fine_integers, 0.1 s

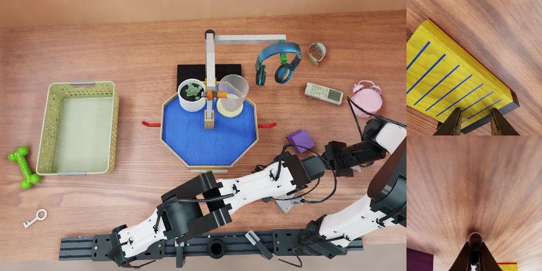R 217 -313 14, -4 51 -86, -100 -3 3, 7. L 170 -132 28, 14 12 -98, -70 72 -1, 24. Camera 33 31 895, 32 0 -95, -2 -100 -1
21694,-31254,1448,-19562,19036,5686,731,17014,-13152,2774,-11199,27487,893,2405

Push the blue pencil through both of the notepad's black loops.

21466,-30235,1645,-19426,19104,5352,0,16934,-12969,2480,-11334,27566,1058,2410
